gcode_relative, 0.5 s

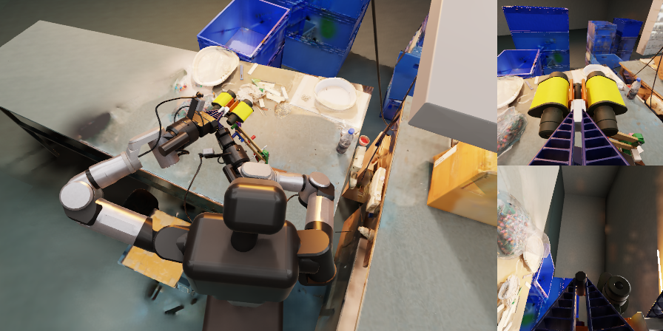R 503 159 357, 81 59 0, -7 11 99, 13. L 487 125 439, 80 -55 -22, -56 -83 6, 10. Camera -172 -22 1221, 49 3 -87, 8 -100 1

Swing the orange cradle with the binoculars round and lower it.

T1 G91 G1 X-0.2 Y0.4 Z-0.4 A0.0 B0.0 C0.0 S0.0
T2 G91 G1 X6.6 Y-4.7 Z1.5 A1.0 B0.4 C1.0 S0.0
